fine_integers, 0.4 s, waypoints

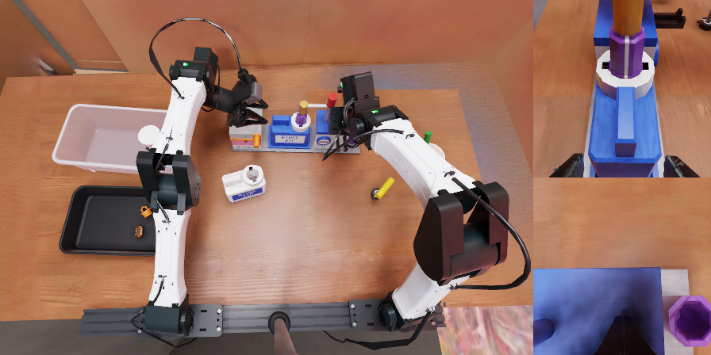R 483 -172 120, 56 -4 -83, -7 -100 0, 0. L 502 41 134, -5 -87 -49, -100 6 0, 43. Camera 68 36 801, 35 0 -94, -3 -100 -1
48338,-17194,11987,29856,-1072,9167,0,50246,4143,13382,15185,-16152,8869,4270

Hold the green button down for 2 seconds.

46698,-17344,11602,30205,-786,7862,51,46359,7033,15251,15157,-16152,8915,4372
